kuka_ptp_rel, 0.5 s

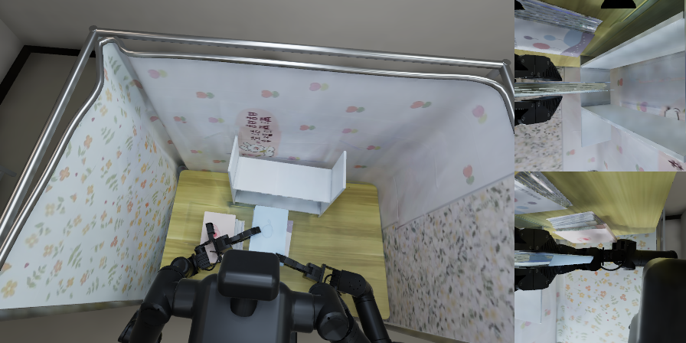R joints 52 -40 -19 -124 80 -59 -32, 169 -111 139, 31 95 0, 0 0 100, 18. L joints 35 22 -4 -129 100 44 -5, 269 -20 138, 45 -89 1, 0 1 100, 25. Camera 33 -16 1280, 41 2 -91, 9 -100 2

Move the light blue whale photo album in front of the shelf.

R: PTP_REL {A1 -0.02, A2 -0.04, A3 0.01, A4 -0.03, A5 -0.03, A6 0.05, A7 -0.03}
R: GRIP(42.1)
L: PTP_REL {A1 -0.20, A2 -0.04, A3 0.00, A4 0.22, A5 -0.01, A6 0.20, A7 -0.09}
L: GRIP(0.0)
